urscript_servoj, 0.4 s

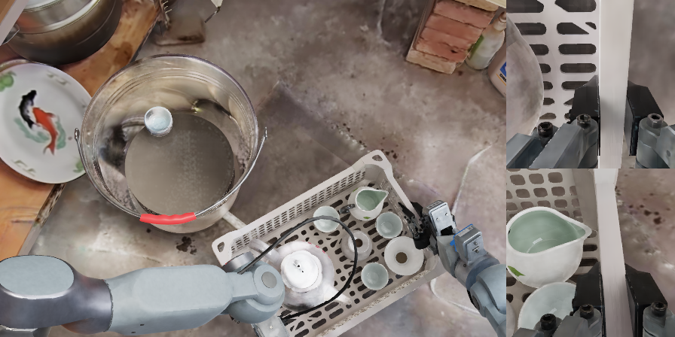R joints -95 61 31 87 22 -1 -12, 350 -351 86, 77 15 -62, 19 -98 0, 13. L joints 0 -73 94 -95 28 18 56, 259 10 76, 3 0 -100, -19 98 0, 13. Camera 122 52 1444, 28 -10 -95, -32 -95 0
servoj([-1.6621, 1.0711, 0.5452, 1.5177, 0.3846, -0.0190, -0.2139]) # right
rq_move(223) # right
servoj([-0.0030, -1.2826, 1.6380, -1.6559, 0.4823, 0.3159, 0.9697]) # left
rq_move(223) # left

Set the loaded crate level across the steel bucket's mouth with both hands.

servoj([-1.7370, 1.0459, 0.5930, 1.6451, 0.4141, -0.0825, -0.1991]) # right
rq_move(255) # right
servoj([-0.0609, -1.2618, 1.6178, -1.7519, 0.4624, 0.3359, 1.0250]) # left
rq_move(255) # left
